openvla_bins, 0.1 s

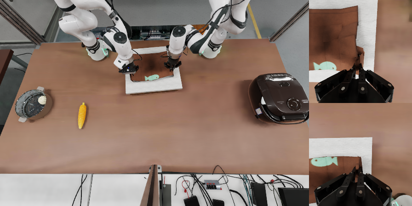R -176 -227 1027, 2 33 94, -99 10 -2, 12. L 133 -263 1035, 0 32 95, 100 -9 3, 13. Camera 1052, -1 -33 -94

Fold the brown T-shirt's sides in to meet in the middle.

128 128 128 128 128 128 0 128 128 128 128 128 128 0
